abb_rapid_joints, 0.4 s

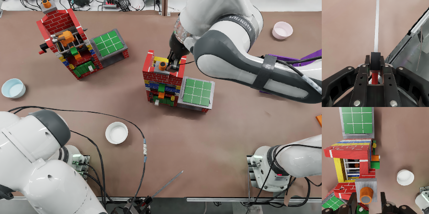R joints 20 -4 36 -101 10 111 153, 303 3 464, 4 25 -97, -99 16 0, 42. L joints -77 24 -56 -140 83 115 -145, -190 88 88, 49 -51 -70, -76 -65 -5, 19. Camera -68 31 1063, 32 0 -95, 1 -100 0
T_ROB_R: MoveAbsJ [19.9,-4.5,36.0,-100.9,9.5,111.2,153.4], vmax, fine, tool0;
T_ROB_R: g_MoveTo 42.2;
T_ROB_L: MoveAbsJ [-76.7,24.4,-56.0,-140.3,83.2,114.6,-145.4], vmax, fine, tool0;
T_ROB_L: g_MoveTo 18.9;

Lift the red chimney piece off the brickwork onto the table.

T_ROB_R: MoveAbsJ [20.9,-1.2,36.0,-99.0,7.0,112.5,156.1], vmax, fine, tool0;
T_ROB_L: g_MoveTo 0.1;
